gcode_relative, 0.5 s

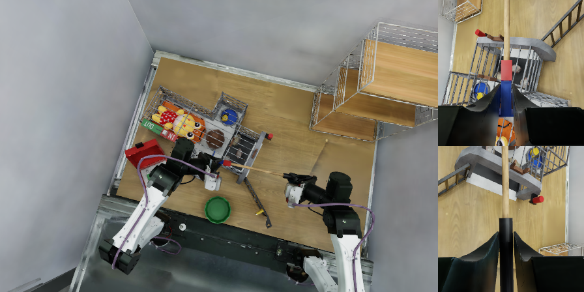R 292 -151 223, 30 76 -58, 87 2 49, 18. L 285 114 228, 25 -86 -45, -89 -2 -46, 14. Camera 172 93 1117, 19 4 -98, 23 -97 0

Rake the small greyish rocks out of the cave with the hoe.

T1 G91 G1 X-1.5 Y1.3 Z0.3 A0.3 B0.0 C0.6 S0.0
T2 G91 G1 X-0.5 Y-0.1 Z0.1 A0.0 B-0.1 C0.2 S40.0
